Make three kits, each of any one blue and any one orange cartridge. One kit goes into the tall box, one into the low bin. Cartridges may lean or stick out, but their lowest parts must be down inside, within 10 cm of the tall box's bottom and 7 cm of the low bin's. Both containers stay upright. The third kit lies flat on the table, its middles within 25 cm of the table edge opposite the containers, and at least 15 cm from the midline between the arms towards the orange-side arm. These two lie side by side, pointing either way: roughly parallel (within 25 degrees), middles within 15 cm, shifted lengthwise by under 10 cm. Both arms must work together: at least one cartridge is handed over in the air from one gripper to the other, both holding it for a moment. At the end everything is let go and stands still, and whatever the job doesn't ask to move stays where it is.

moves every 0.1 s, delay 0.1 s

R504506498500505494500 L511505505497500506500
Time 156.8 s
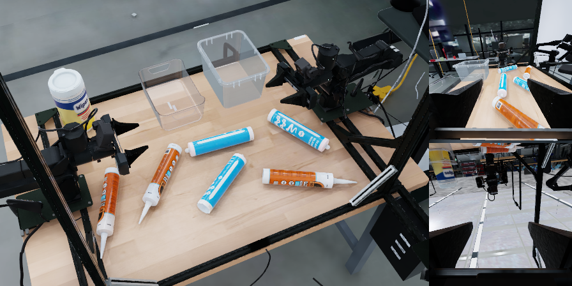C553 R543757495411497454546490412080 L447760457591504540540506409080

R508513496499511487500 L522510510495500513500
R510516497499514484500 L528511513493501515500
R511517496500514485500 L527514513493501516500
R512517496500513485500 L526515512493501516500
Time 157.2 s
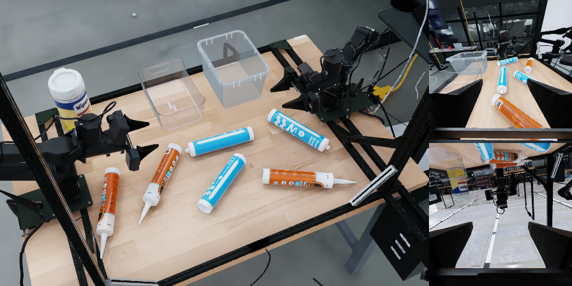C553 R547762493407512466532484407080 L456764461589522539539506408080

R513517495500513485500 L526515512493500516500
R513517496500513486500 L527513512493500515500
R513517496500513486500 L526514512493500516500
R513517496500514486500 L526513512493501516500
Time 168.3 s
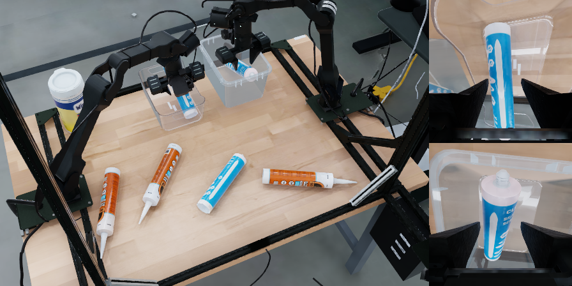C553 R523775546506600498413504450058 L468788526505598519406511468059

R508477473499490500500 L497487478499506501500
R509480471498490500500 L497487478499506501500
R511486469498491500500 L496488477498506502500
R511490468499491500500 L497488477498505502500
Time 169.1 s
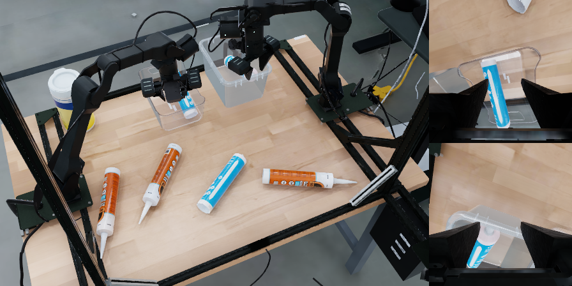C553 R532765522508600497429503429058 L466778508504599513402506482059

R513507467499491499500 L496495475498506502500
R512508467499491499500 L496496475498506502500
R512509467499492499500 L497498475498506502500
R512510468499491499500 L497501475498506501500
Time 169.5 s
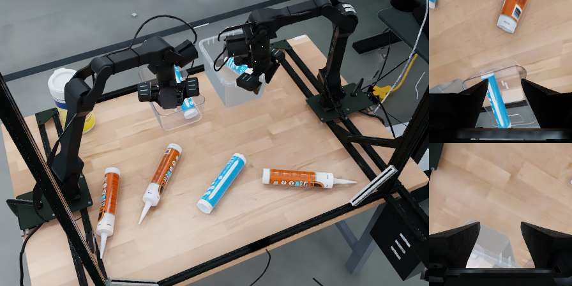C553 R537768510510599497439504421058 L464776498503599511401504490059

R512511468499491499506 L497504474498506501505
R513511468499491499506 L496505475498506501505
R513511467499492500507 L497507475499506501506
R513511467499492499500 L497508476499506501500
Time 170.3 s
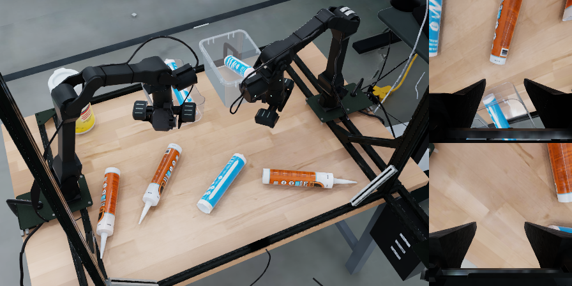C553 R547777485513599499459504409070 L462781477501600506400501506069

R513511467499492499505 L497510476499506501505
R513511468499492499500 L497510476499506501500
R512511467499491499505 L497510477498505500505
R513512467499491499500 L498510477498505500500
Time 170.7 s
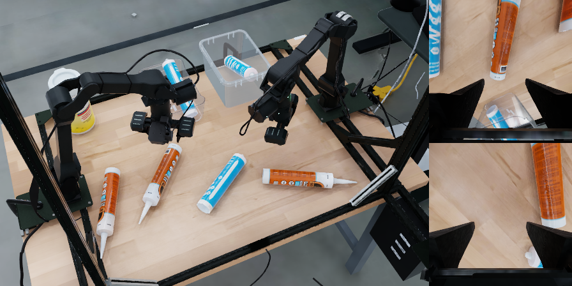C553 R552782472514599500470504405075 L461785468501600504401500515074

R512511467499491499500 L498510476498506501500
R513512468500492498500 L498510477499506501500
R507507480500495499500 L498507486499503500500
R507506483499496500500 L498506488499503500500
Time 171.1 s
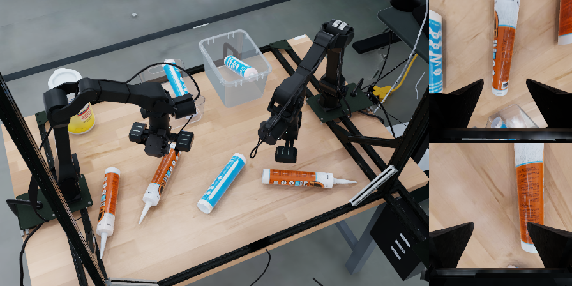C553 R557787460516599501481505402077 L460788459500600501403500523077

R506506481499496500500 L498505487499503500500
R508507480499495499500 L499506485499504500500
R504504487499497500500 L500504492
R504504490500497500500 L500503494
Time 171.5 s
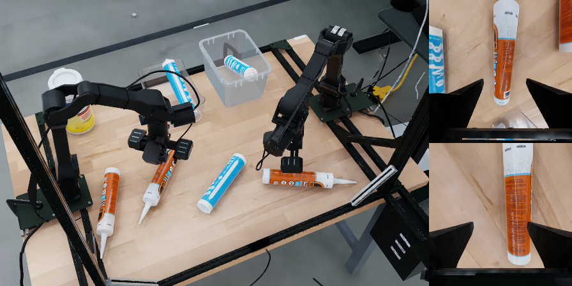C553 R560789454517599502487504401077 L460790454500600500404500527077

R504503489 L499503493500501501500
R504503489499497500500 L499503493500502501500
R503502491 L499503495
R502502493500498499500 L499503496
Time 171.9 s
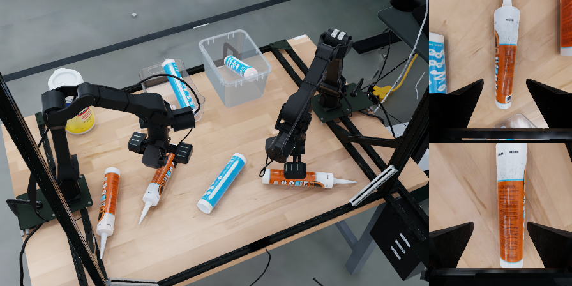C553 R561791451517599502489504401077 L460791451500600500404500528077

R502502494 L499501496499501500500
R502501495 L499501497
R502501495499498500500 L500501497
R502502494 L499502496
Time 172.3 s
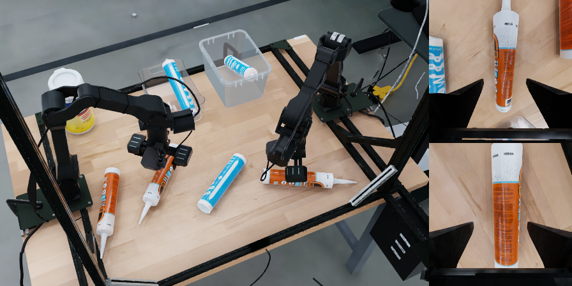C553 R562792449517599502491504400077 L459792450499600499404499529077

R502502495 L500501497
R501500497
hold
hold
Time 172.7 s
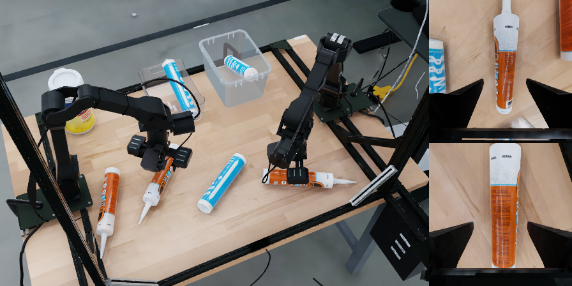C553 R563792448517599502493504400077 L459792449499600499404499530077

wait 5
R502513499 L499513500
R505527499 L500526500
R506531499500500500490 L499532500500500500490
R505528499500500500490 L500529500500500500490
R503518500500500500460 L500519500500500500460
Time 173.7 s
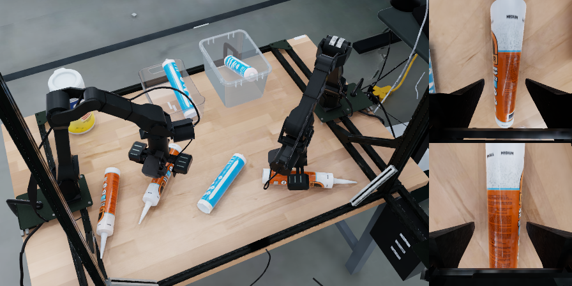C553 R564801447517599502493503400072 L459801449500600500404500529071

R502509500500500500464 L499510500500500501464
R500503500500500500476 L500504500500500500476
R501502501501500500487 L499502500500501500487
R500487503501500500487 L498488501500501501487
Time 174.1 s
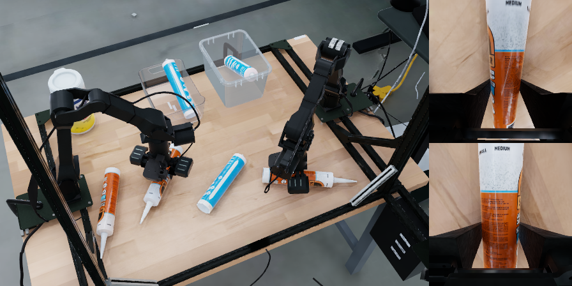C553 R565805447517599501493503400046 L459805449501600500404501529046

R499473504500500500487 L498474503500500501486
R493457513 L498458515
R487450523 L496450526
R491468516 L498467519
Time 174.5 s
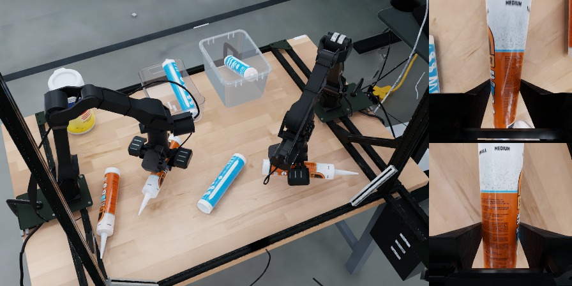C553 R563793450517598502492503400046 L459794453500600500404500529046

R497489506 L498489506
hold
hold
hold
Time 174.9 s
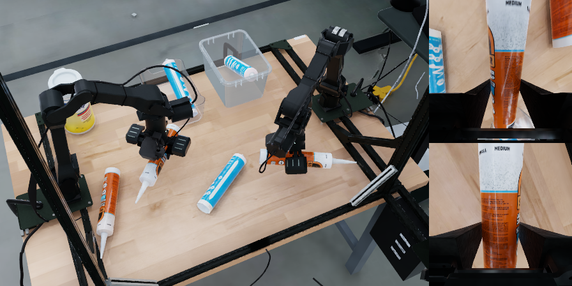C553 R561788453517599502493503400046 L458788456500600500405500530046

hold
R494495512500503501490 L501487507503498499490
R488490524500505502490 L501474514507496498490
R484488530500506503490 L500471522508494497490
R484489530501506504490 L497474526507494498490
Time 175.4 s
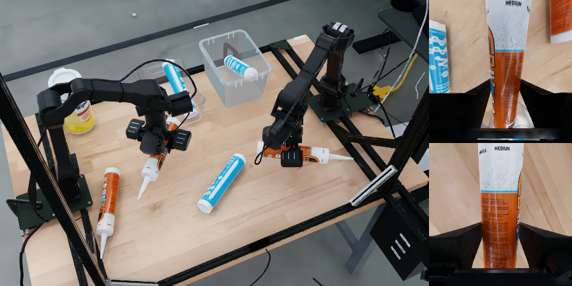C553 R558785459516599501488503401046 L459782459501600505404500527046

R484489530501507503490 L496481530505494498490
R484488530500507503490 L496484533505494498490
R484489530500506503490 L494489535504493499490
R485489530500506503490 L495490535503493499490
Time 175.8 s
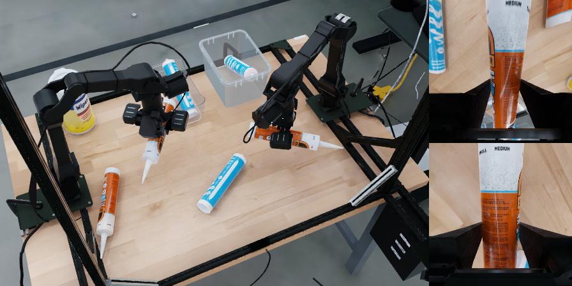C553 R552780470512599500478503402046 L457775471503599512402501518046

R484489530500506503490 L494492535502493498490
R484488530501507503490 L494493535502493498490
R484488530500507504490 L494494535501493499490
R484488530500506504490 L495494535501494499490
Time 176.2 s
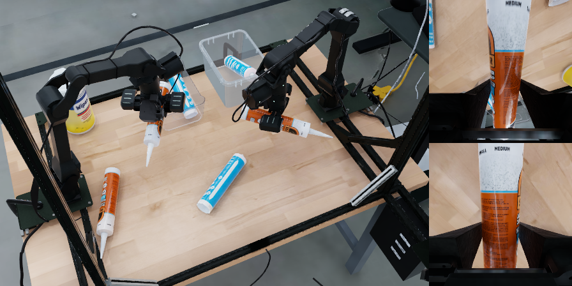C553 R546776482508600499469502405046 L455772486504599515400502508046

R484489530501506503490 L494495536501493499490
R484488530501506503490 L494495536501493499490
R485488530500507503490 L494495535501493499490
R484489530500506503490 L494495535501494498490
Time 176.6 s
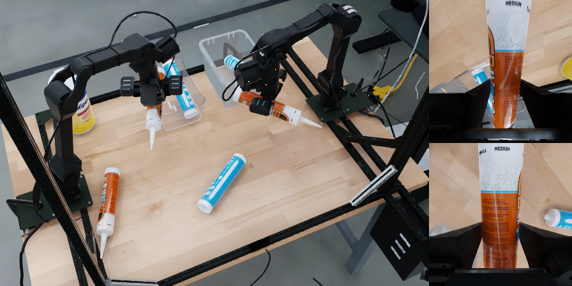C553 R540771494504600499461501408046 L452770500503599517400504498046

R484488530500506503490 L494496535502493499490
R484488530500506504490 L494496535502493499490
R484489530500507503490 L494496535501494499490
R484489530500507503490 L494496536501493499490
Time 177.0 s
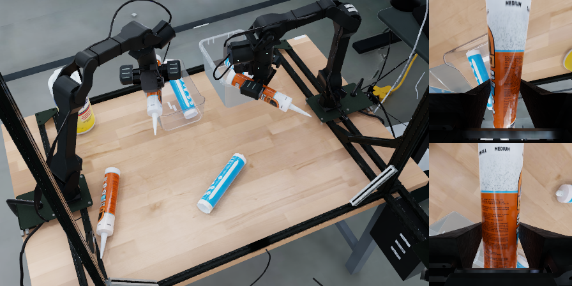C553 R533767506500600498453498412046 L450769514503598519401505490046

R484489531500507503490 L494496536502493499490
R484490531501506503490 L495497535503493499490
R484490531501506503490 L495499535503492500490
R484490530500506503490 L496501535504491500490
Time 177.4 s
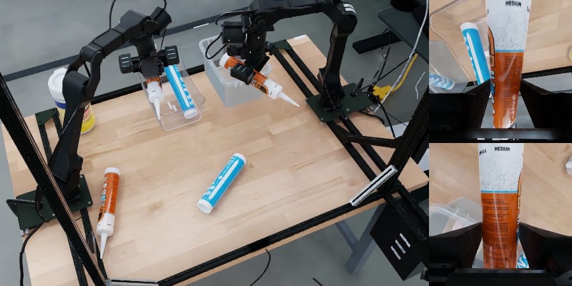C553 R527763518496600498445496417046 L448768529503598521402507481046

R484490530500507503490 L498508532507490502490
R484490530500507503490 L499515530509489504490
R484491530500506503490 L502523518511490506490
R484492530500506503490 L505527506511490507490
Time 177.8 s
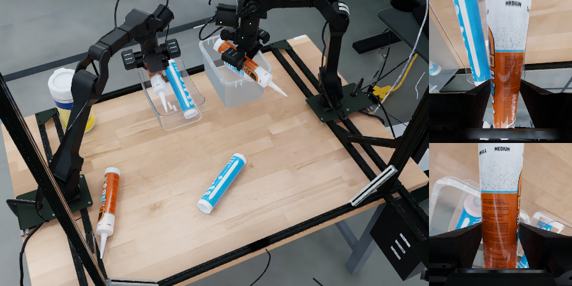C553 R520759530492600499437494423046 L447774541495595530405505468046

R484491531501507503490 L504525498509493506490
R484491531501507503490 L502519496507495505490
R484491531500507503490 L499514497505497504490
R484491531500507503490 L500512497505498503490
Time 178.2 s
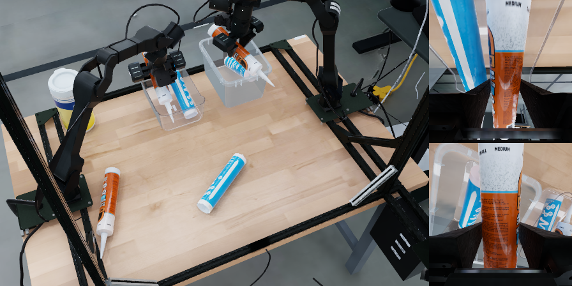C553 R514756542488599500430492429046 L448783540484591539408501460046

R483493531501507503490 L500509497504498502490
R483493531502507503490 L499506499503498502490
R484494531502508503490 L500504500501499501514
R483494531502508504490 L501503500501500500513
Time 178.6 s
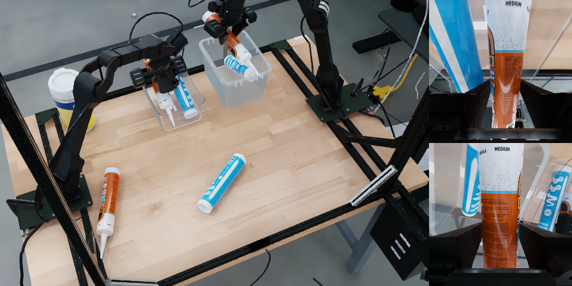C553 R507754554484599502424489436046 L448786539481588543409500458047

R483499532503509505490 L500502500501500500511
R482502531505510505490 L499502499
R487515522508511506490
R492524512511511508490
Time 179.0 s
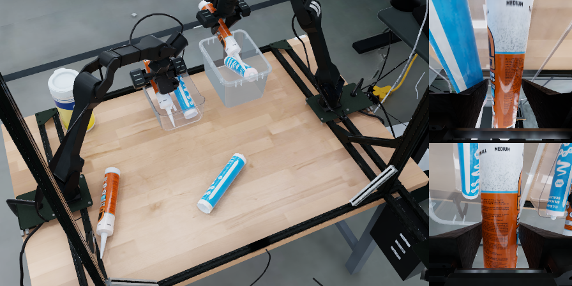C553 R501755566479597510417488446046 L448787539481588544409501458059

R498532500512509507490
R502532493511507506490
R504529490510504504490
R502524492508502503490
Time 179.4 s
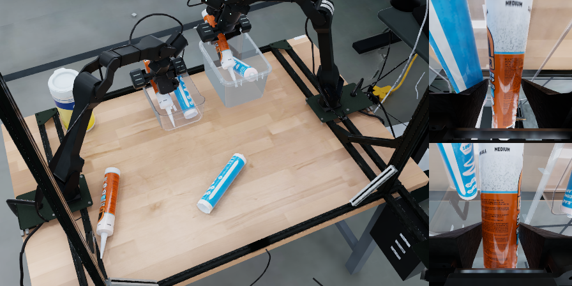C553 R501768565473593527412489453046 L448787539481588544409501458059

R502519494506501502490
R501510497504501501490
R501507498503501501490
R501508498503500501490
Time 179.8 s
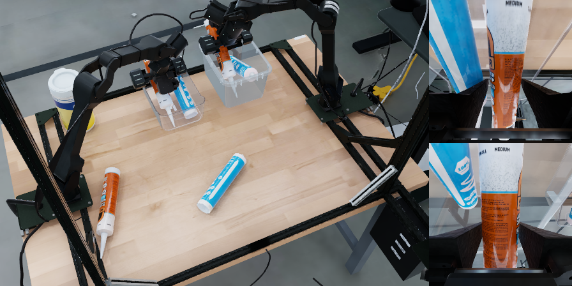C553 R502774563472590534412490453046 L448787539481588544409501458059

R502510498503500501490
R501507499503500501490
R501505499
R501504499502500501490
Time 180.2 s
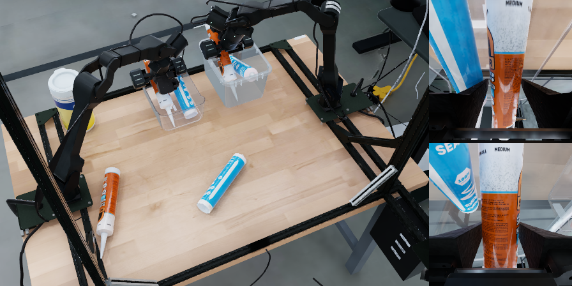C553 R502778562471588537412491453046 L448787539481588544409501458059

R501504499502500501490
R501504499
R500502500502500500490
R499502500501500500514
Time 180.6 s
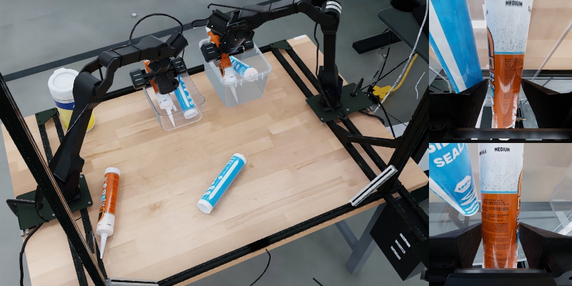C553 R503780561471587539412492453046 L448787539481588544409501458059

R499502500501500500514
R500502501501501500511
hold
hold
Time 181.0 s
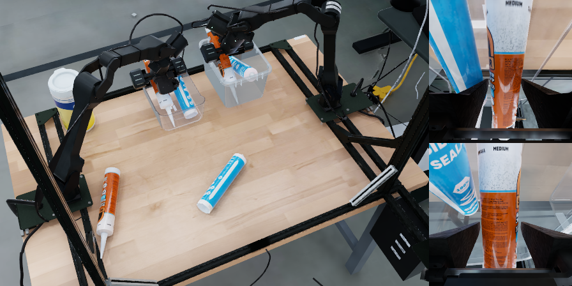C553 R503780561470587540412492453059 L448787539481588544409501458059

hold
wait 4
R506493492498502500500 L503493491501493497500
R511486485495505499500 L508488480502488494500
R513481479494506499500 L508486472503484492500
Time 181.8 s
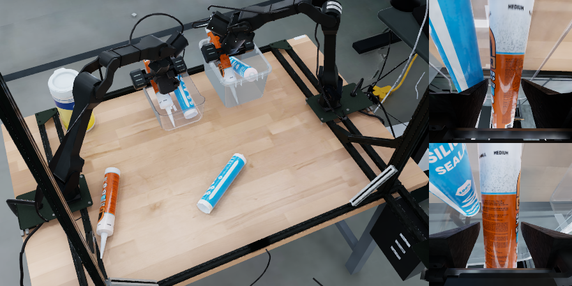C553 R504779560472587540411492455059 L449785537480588544412504454059

R514480477494507500500 L505487468502483491500
R513482475494507499500 L501490468503482491500
R511482474494508499500 L498492467503481491500
R509485472494508499500 L496497467503481492500
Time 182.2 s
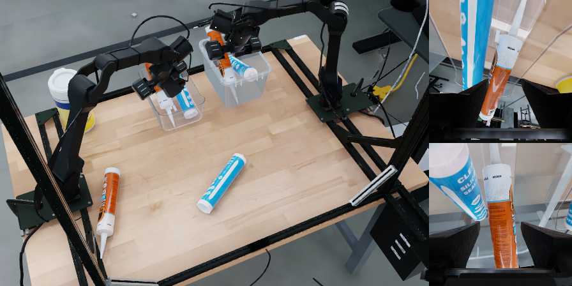C553 R509771551477591536407491465059 L450780525480588543427516434059

R507487470494508499500 L495499466503481492500
R504488468494508499500 L494500466503482492500
R503490468493508498500 L493502466503482492500
R502493467493508498500 L493504466503481492500
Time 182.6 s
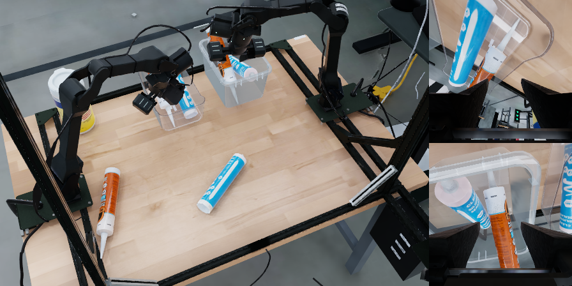C553 R512766539483593531403490477059 L448778512478588542448526418059

R501495467494508499500 L492505466503481492500
R501497466494508499500 L492505466503481491500
R500499466494508499500 L492505466503482492500
R499502466494508499500 L491505466503482492500
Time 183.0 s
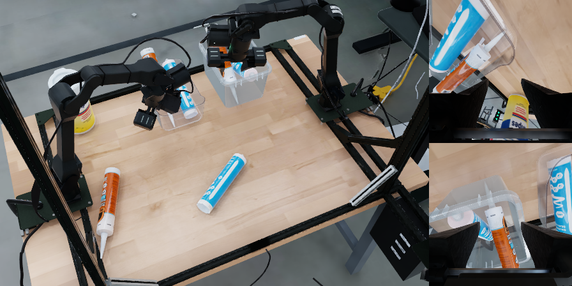C553 R512764526488596526401491489059 L445779499477589540475535410059

R499504467494508499500 L491506466503481492500
R499507467494507499500 L491506466503481492500
R499508468494507500500 L492506466503481492500
R498509468494507500505 L492506465503481491500
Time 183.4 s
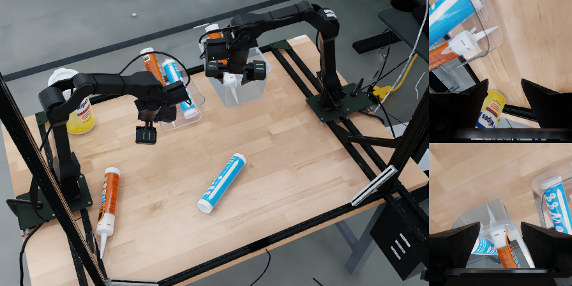C553 R512766513492598520400492500059 L441781485476589539503541409059

R498510468494508500500 L491506465503482491500
R498511468494508500505 L490506466503482492505
R498511468494508500500 L491506466503481492505
R498511469494507500505 L491506465503481492505
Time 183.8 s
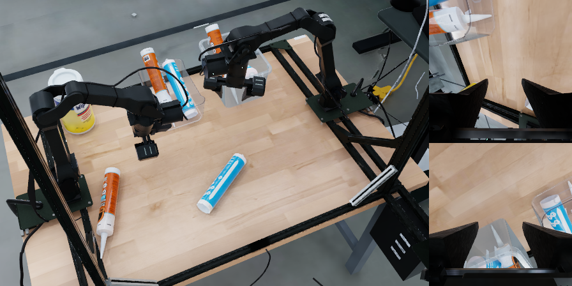C553 R512771500494599514401492511064 L438783472477590538531543415061

R498511469494507500500 L491506466503481492500
R498512468494507500505 L491506466503482492500
R498512469494507500500 L490507465503482492500
R498511469494507500500 L491506465503481492500
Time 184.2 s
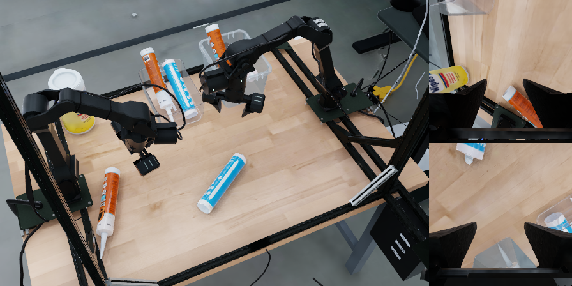C553 R511776488495600507403494522069 L434785458477590536556542429065

R498512469494507500500 L491506466503481492500
R498511468494507500506 L491506466503481492505
R498512468495507499506 L490506466503481492505
R497512469495508499506 L490506467503481492505
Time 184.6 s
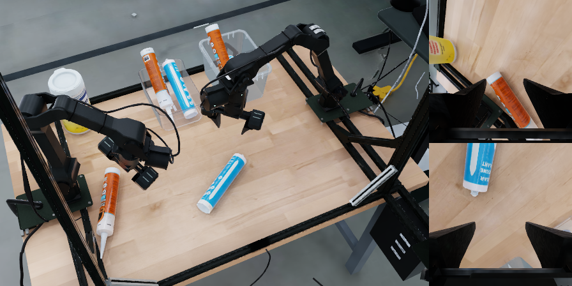C553 R510781475496600501405496531074 L431787444478591535577538448068

R497511468494508500500 L490506467503481492500
R498511468494507500500 L489507466503482492500
R498511468494507500500 L489506467503482492500
R499507481496504500500 L492504481502489495500
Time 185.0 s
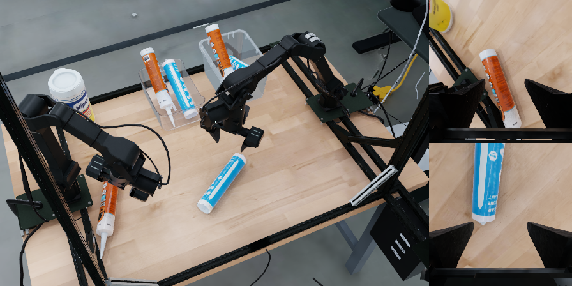C553 R510786463496600495409498542077 L426789430480592534591530472071

R499506483497504500500 L494504483501490496500
R498507483497504500500 L493505482502490496500
R499507480496504500500 L491505480502489495500
R499504488498502500500 L495503489501493497500
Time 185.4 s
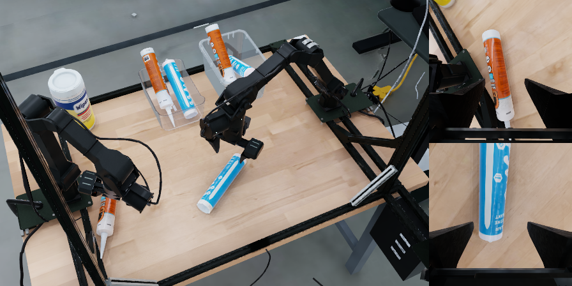C553 R509789456495599491412500547077 L423791422481592533596525488071

R499503490498502500500 L496503491501495498500
R499503491498502500500 L495503491501494498500
R499503491498502500500 L495503490501494497500
R499502492498502500500 L496502493500495498500
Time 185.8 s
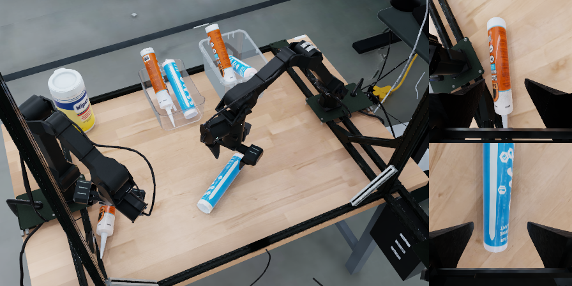C553 R509791452495599489413501550077 L421792418481592533598521496071

R499501493 L497502494500496498500
R499501494 L497502495500497499500
R500502495499501500500 L497502496501498499500
R500501495 L498502496501498499500
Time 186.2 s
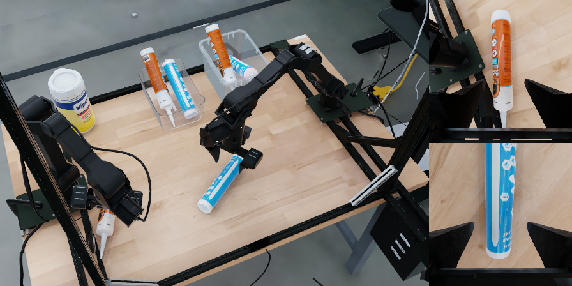C553 R509792450494599488414502551077 L420792415482593533598518501071

R500501495499502500500 L498502495501497499500
R499500496 L498501496
R500499497 L499501498
hold
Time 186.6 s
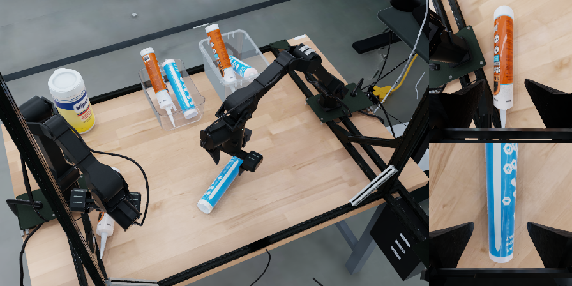C553 R509792448494599487415502553077 L420793414482593533598517504071

hold
hold
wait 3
R499513498 L497512505
R497525497500499500500 L494524509
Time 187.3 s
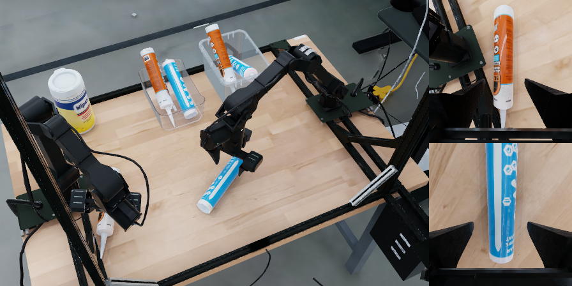C553 R509793448494599487415502553077 L419793414482593533598518504071

R497531496500499500490 L493529511
R497529495500499500490 L495527510
R498519497500500500460 L496517507500500500461
R498510499500500500464 L498508504500500500461
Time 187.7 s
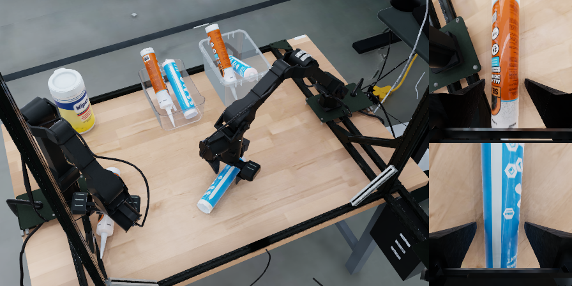C553 R508803446494599486415502552063 L417804418482593533598517504065

R499503499500500500476 L499503501500500500473
R500502500500500500487 L499501501500500500486
R501488499500500500487 L500490500501500500486
R502474497500500500487 L501479500501500501487
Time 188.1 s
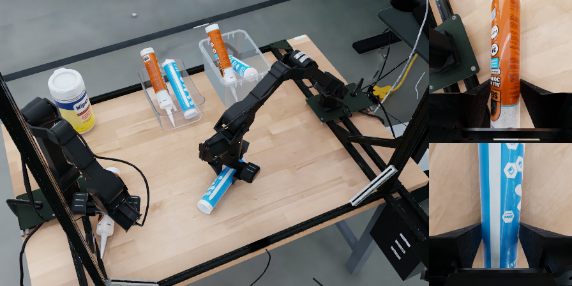C553 R507804446494599486415502552046 L417804418483593532598517504046

R504457485 L510466494
R506447475 L517460491
R505466482 L513474493
R502488495 L504492498
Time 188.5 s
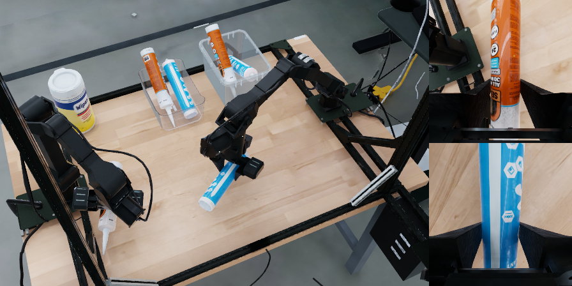C553 R509789440494599486415502552046 L421792416482593533598517505046

R498502502
hold
hold
hold
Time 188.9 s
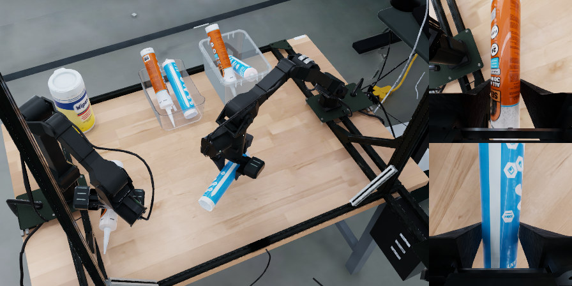C553 R509788439494599487415502552046 L422791415482593533598517505046

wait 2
R498498499502497507490 L511504495499503498490
R495495498503494515490 L524507489499505495490
R494494497504493519490 L530509486499506494490
R494494497504494519490 L530509486499505494490
R494494497504494519490 L529509486499505495490
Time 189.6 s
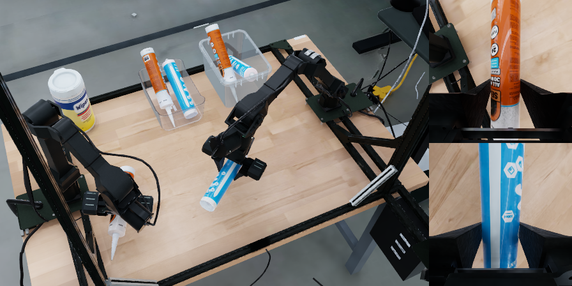C553 R508787439476597489412484545046 L431794412489594533599512498046

R495495497504493518490 L529509486499506495490
R494494498504493518490 L526509487500505495490
R494493498504493519490 L521509488500504495490
R494493498504493519490 L515509489500503496490
